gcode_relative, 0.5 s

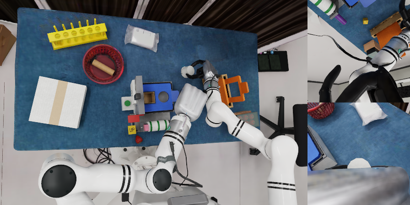R 556 -138 85, 24 65 -72, 83 -52 -20, 44, tips -12 93 124, -29 129 147, -26 72 85, -38 80 64, -56 81 57. L 380 -50 302, -25 -63 -74, 86 -49 12, 71, tips 29 84 125, 48 147 139, 41 79 83, 54 82 67, 68 86 54. Camera 348 258 949, 6 -25 -97, 0 -97 25

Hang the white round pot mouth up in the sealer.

T1 G91 G1 X-20.5 Y11.2 Z17.5 A17.0 B4.4 C-2.9 S22.7
T2 G91 G1 X1.1 Y1.0 Z-3.8 A0.1 B-0.2 C0.0 S77.6
